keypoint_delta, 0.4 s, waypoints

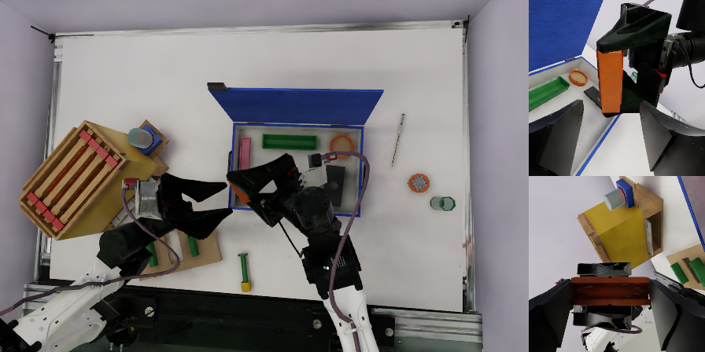R -129 660 15, -71 43 55, 15 87 -48, 79. L -175 658 -6, 86 -16 49, 35 -52 -78, 59. Camera 896, -13 99 5, 99 13 0

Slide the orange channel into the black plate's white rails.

R500500500506536481494464520 L517495507497502512495495504
